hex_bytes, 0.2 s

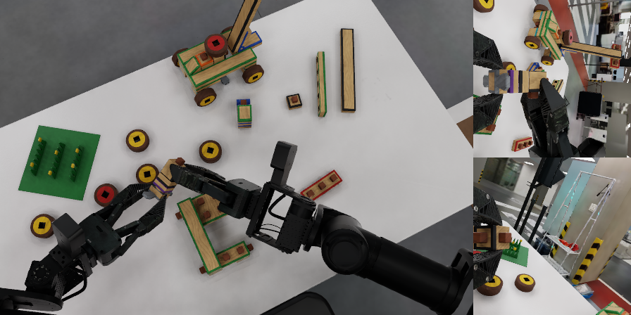R -114 850 254, -86 21 46, 38 87 31, 31. L -155 880 212, 66 30 69, 74 -9 -67, 31. Camera 1004, 0 95 31, 100 0 0

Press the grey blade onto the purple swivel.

7F4800803800800800FFF7CC80E7DD8147E47F0FFF
